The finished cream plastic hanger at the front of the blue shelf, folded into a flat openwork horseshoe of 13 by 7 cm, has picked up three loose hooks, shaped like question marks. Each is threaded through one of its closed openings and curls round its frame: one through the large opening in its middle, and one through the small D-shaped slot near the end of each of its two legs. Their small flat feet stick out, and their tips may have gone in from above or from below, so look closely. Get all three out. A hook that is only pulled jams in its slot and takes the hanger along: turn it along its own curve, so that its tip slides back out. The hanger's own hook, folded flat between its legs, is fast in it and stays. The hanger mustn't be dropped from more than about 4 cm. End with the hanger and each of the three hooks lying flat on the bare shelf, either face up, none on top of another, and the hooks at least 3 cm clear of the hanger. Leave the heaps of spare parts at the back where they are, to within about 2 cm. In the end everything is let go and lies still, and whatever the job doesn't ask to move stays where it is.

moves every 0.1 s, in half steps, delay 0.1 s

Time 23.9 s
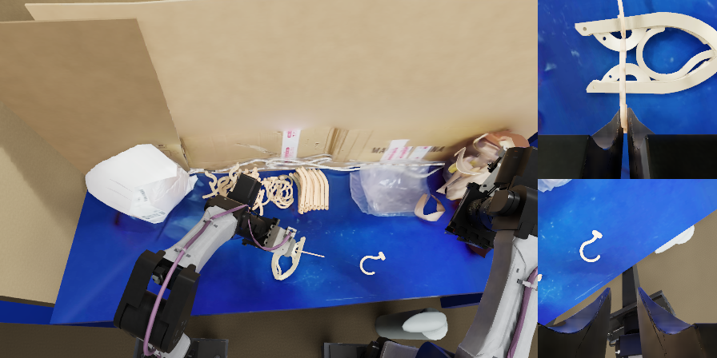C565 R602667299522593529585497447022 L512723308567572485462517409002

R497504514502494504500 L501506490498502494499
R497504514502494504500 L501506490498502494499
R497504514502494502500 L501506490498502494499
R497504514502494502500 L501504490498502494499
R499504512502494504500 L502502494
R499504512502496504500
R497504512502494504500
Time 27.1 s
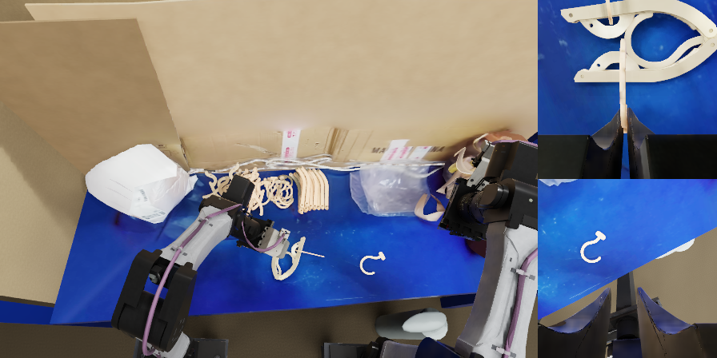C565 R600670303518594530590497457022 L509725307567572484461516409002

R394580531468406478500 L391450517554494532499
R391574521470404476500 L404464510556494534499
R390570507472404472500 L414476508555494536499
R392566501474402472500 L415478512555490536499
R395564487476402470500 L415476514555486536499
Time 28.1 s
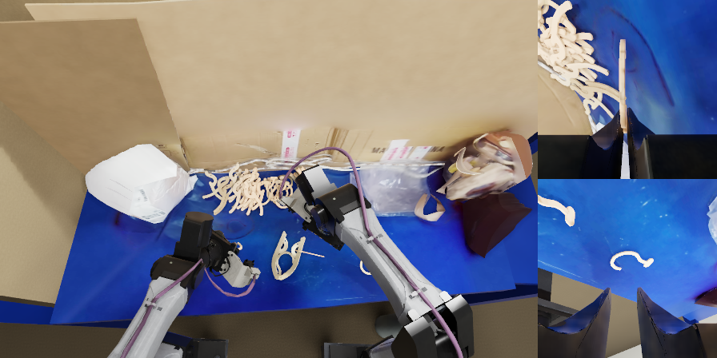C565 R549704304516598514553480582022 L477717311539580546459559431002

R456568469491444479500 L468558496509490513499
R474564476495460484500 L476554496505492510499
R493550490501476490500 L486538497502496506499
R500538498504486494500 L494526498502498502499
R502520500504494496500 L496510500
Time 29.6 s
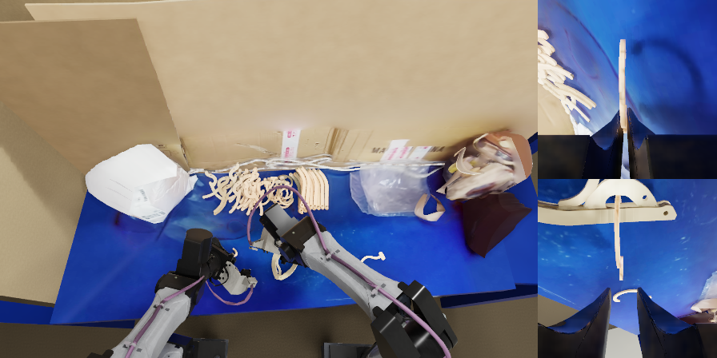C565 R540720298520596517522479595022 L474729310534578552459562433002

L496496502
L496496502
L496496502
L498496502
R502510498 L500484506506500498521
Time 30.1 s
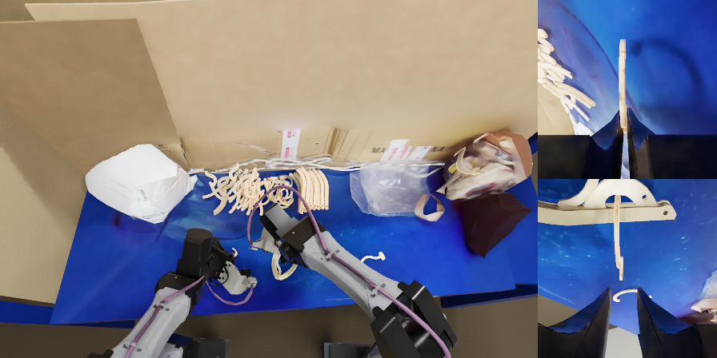C565 R540720298521596517522478595022 L473729310533579552459562433002

R504518498498498498500 L501474512508500497521
R508526501 L503460518512500497515
R512530505 L505450522512502497500
R515530507 L501430514512502497500
R514528505 L497408510514502497500
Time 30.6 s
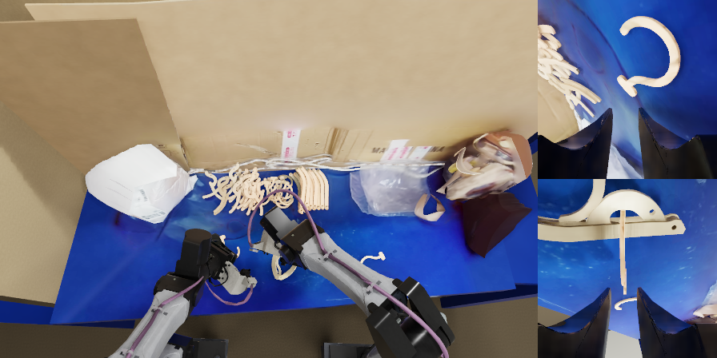C565 R541724298520596517522478595022 L473727309534578553459563434022

R513522507 L490388503516500497500
R511516507 L488382495512500497500
R504510506 L492434495506502498500
R500506502500502500500 L498484498500502498500
L502506498
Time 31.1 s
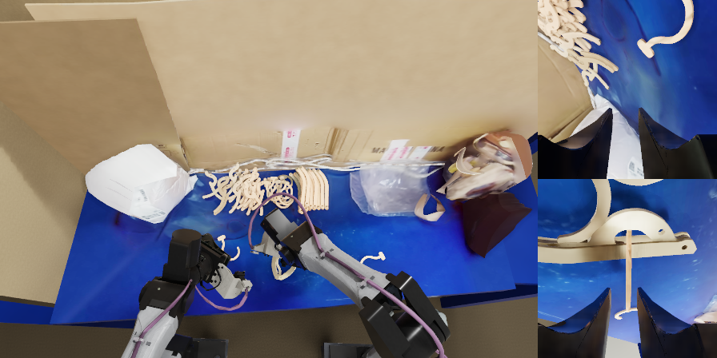C565 R541727298521596517521479595022 L470714306533577555460564434022

L502506498
R504500502
R504500502
hold
hold
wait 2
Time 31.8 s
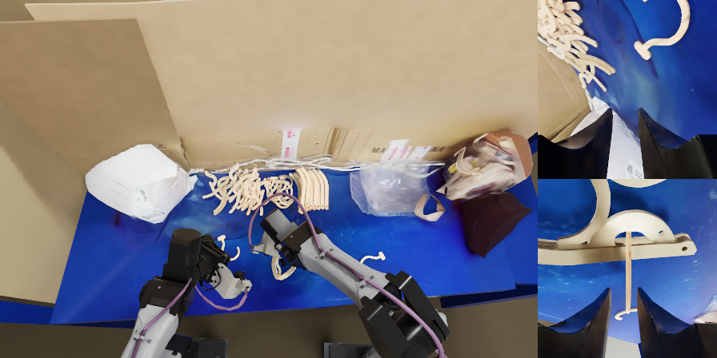C565 R541728298521596517521479595022 L470715306533578553460563434022

hold
hold
hold
R502500502500500500478
R502500502500500500478
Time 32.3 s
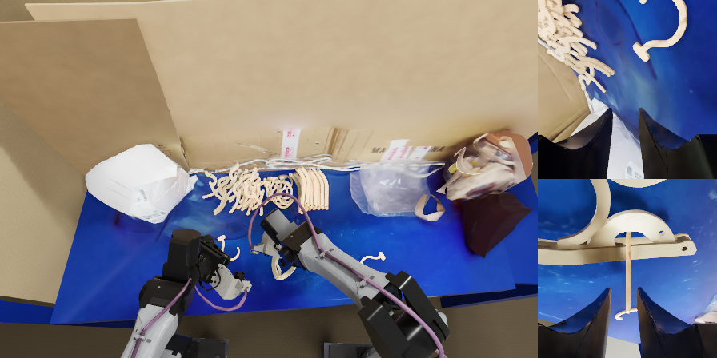C565 R541728298521596517521479595015 L471715306534578553459563433022

R502500502500500500492
L500496502
hold
L500496502
L500496502
L500496502
L500496502
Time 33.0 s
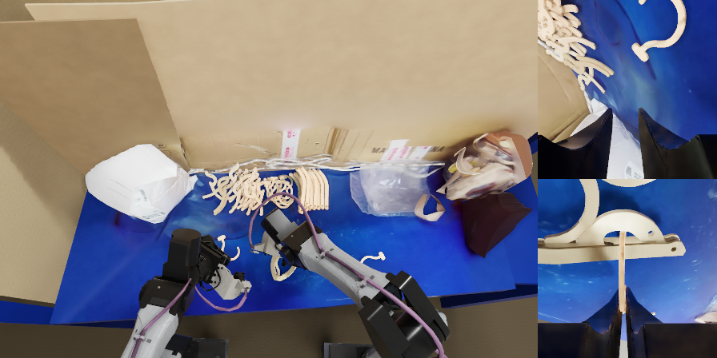C565 R541728299521596517522479595002 L471715305534578552459562433022

L500496502
L500496502
L500496502
L500496502
L500496502
L500496502
L500496502
L500496502
L500496502
L500496502
R487498487495498518499 L500496502
R476496476489498539499 L500496502
R470500472494492559499 L500496502
R464500472501486572499
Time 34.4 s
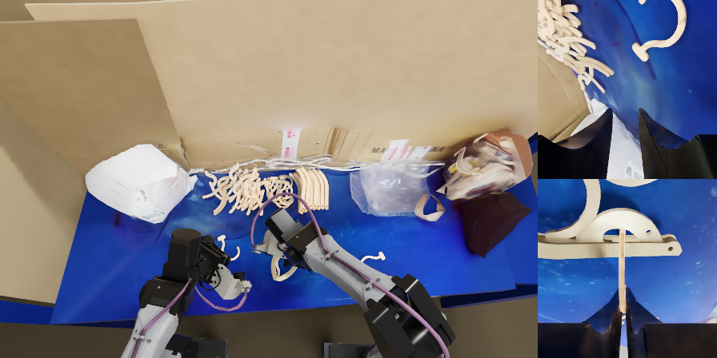C565 R541728298513598516523481595002 L471715306534578552459562433022

R457490483507482578499
R453482491509480580499
R452478501511482575499
R454476503511484571499
R452470507512484561499
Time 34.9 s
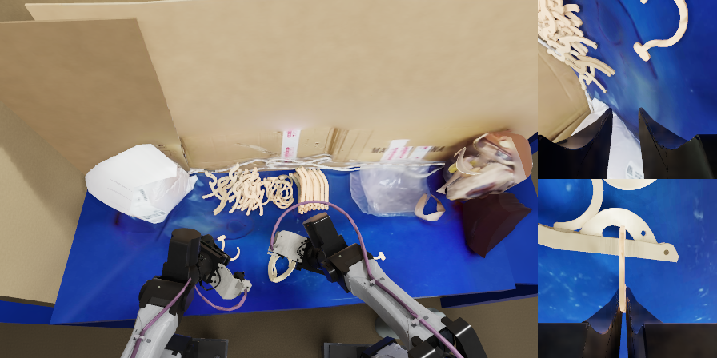C565 R537729298467591526527483595002 L471715306534578553459562433022

R451464509516484553499
R462454509515488539499
R478450507510494527499
R486472501503498514499
R488494495498500506499
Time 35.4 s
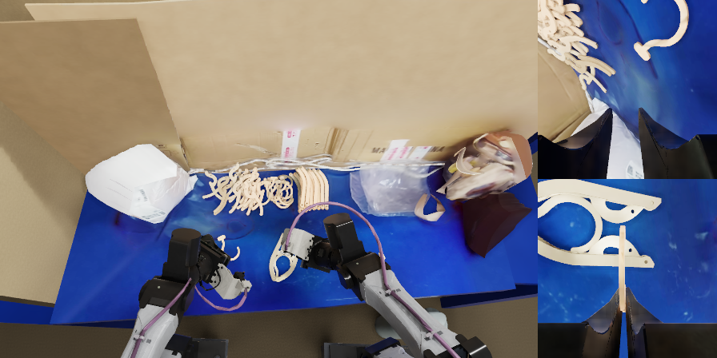C565 R532724301445577531527481594002 L471714306534578553459563434022

R490498495
R490498495
R492498497
R492498497
R492498497
R492498495
R492498495
R492498497
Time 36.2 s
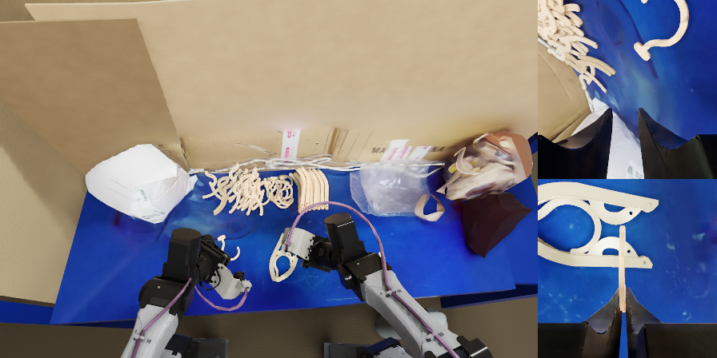C565 R532724301445577532528481594003 L471714306534578553459563434022

R492498497
R492498497
R492498497
R494498496
R494498496
R494498496
R496498496
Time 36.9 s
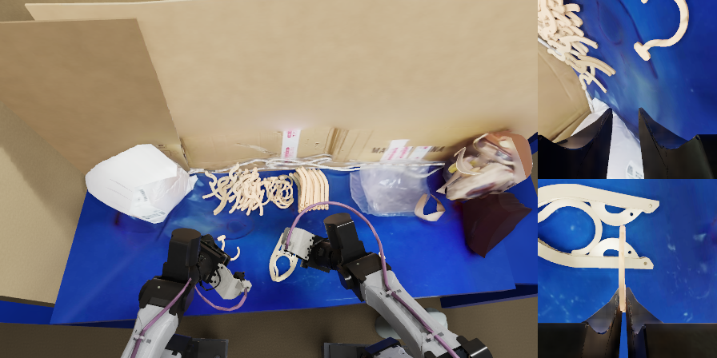C565 R531724301444577532528482594003 L471714306534578553459563433022

R496498498
R496498498
R496498498
R496498498
R496498498
R496498498
R496498498
R496498498
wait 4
R513460507497502514498
R523422512496504528499
R543424509476528538499
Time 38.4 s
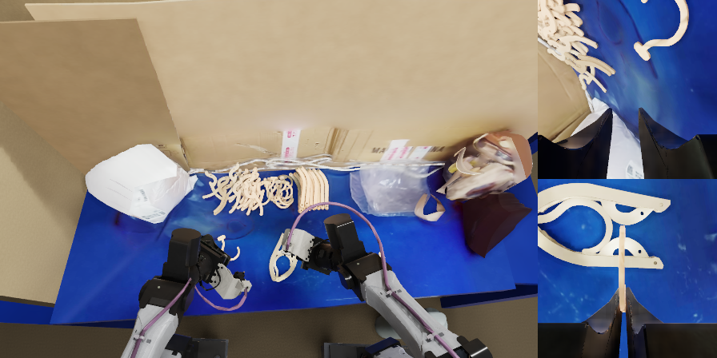C565 R533724298443577527530489595003 L471714306534578553459563433022

R553432508461546541499
R541462487441556540498
R525476480435558540499
R511476483433560543499
R509472487431562543499
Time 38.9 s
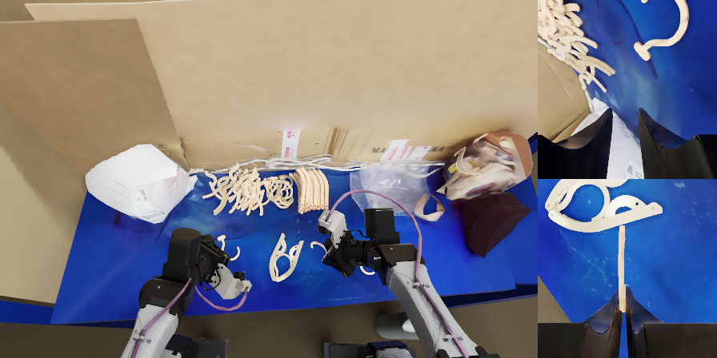C565 R542718294434573520557530577003 L471714306534578553459563433022

R506464496431562543499
R506460502431564543499
R508460505433562541499
R511460509433562541499
R511482507438556536499
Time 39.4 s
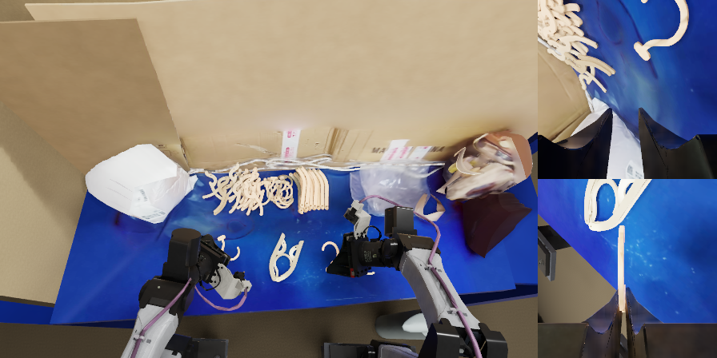C565 R544716289425564515566572523002 L471714306534578553459563433022

R510502505444550534499
R510532499454538525499
R510556493461528521499
R505560492477516510499
R503554492488508503499
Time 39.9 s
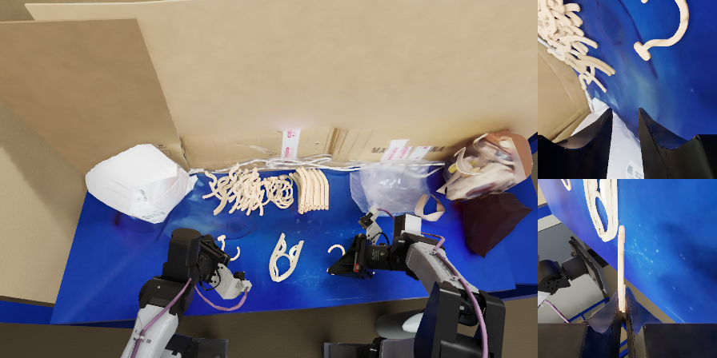C565 R546722289419556516554582481002 L471714306534578553459563433022

R502530494494504500499
R502518494494502498499
R504508494
R504506496
R504506496
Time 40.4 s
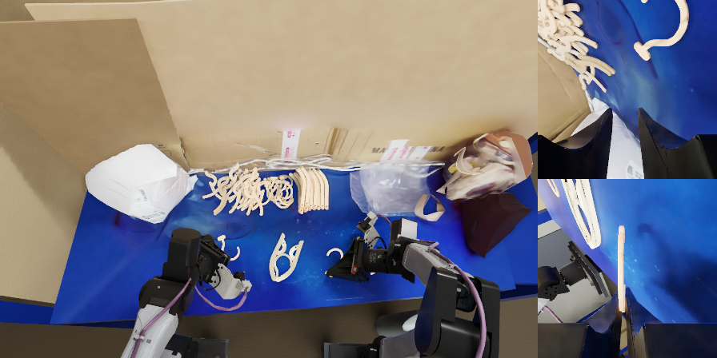C565 R546726289419556516553582478002 L471714306534578553459563433022

R504506496
R506508496
R506508496
R506508496
R504506496
R504506496
R506508496
R506506496
R506508496
R504508496
R504514494
R504520494
R508514499502500498521
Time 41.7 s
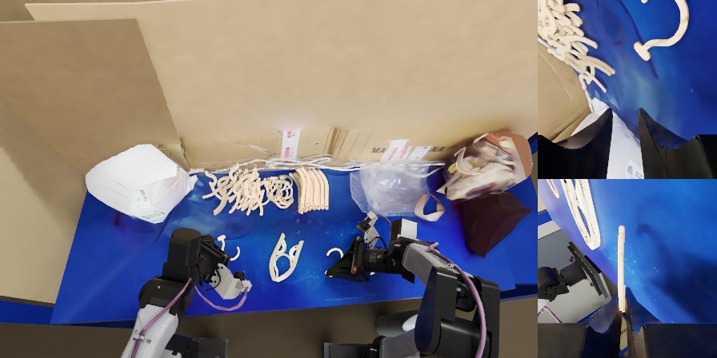C565 R546727289419556517553582478002 L471714306534578553459563433022

R513504507506498496521
R519492517516496493515
R528486524521496491500
R540460525523496490500
R550434523523496488500
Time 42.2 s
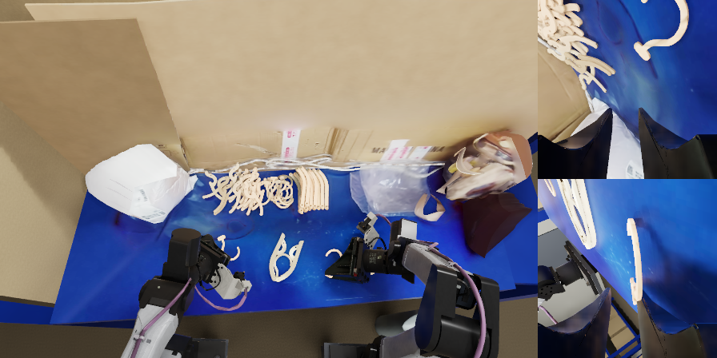C565 R547727289419556516553582479022 L471714306534578553459563433022

R553414518519500491500
R553406512513504491500
R532450502506502496500
R514494493502498496500
R505510492
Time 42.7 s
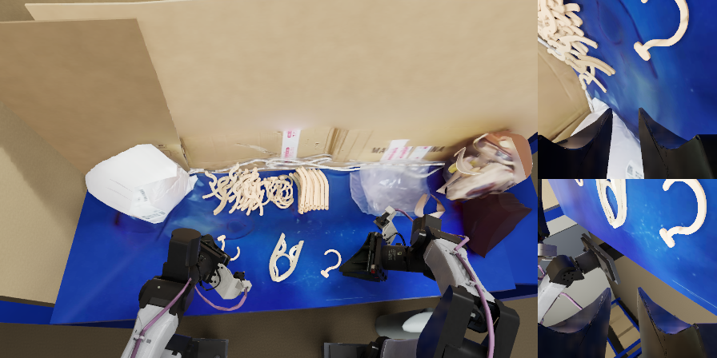C565 R553713288419556518552582477022 L471714306534578553459563433022

R505508492
R505508492
R503508492
R503508492
R504506494
R506506494
R506506494
R506506494
R506506494
R506506494
R506506494
R506506494
R506506494
R504506496
R504504498
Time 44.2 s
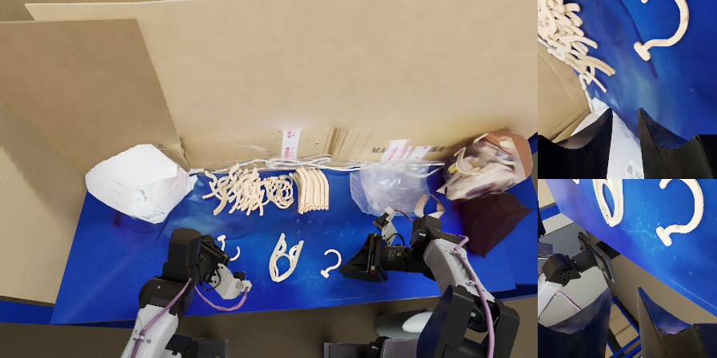C565 R553713288419557517553582478022 L471714306534578553459563433022

R504502498
hold
hold
hold
hold
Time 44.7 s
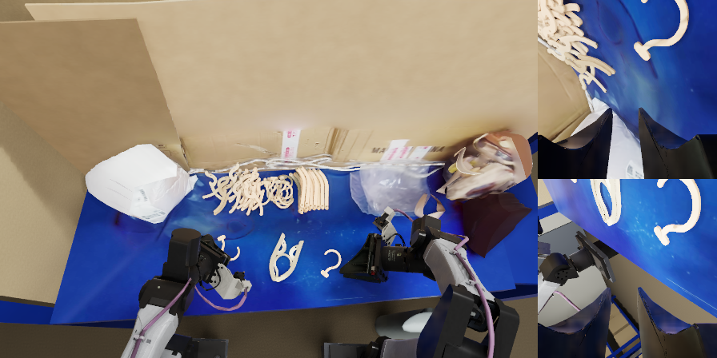C565 R553714288420557516554582478022 L471714306534578553459563433022

hold
hold
hold
hold
hold
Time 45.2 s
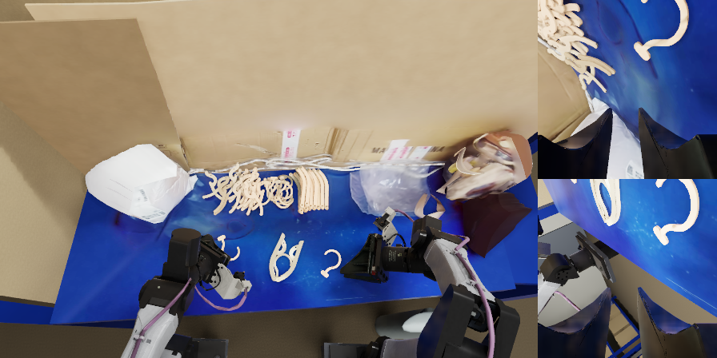C565 R553714288420557516554582478022 L471714306534578553459563433022

done
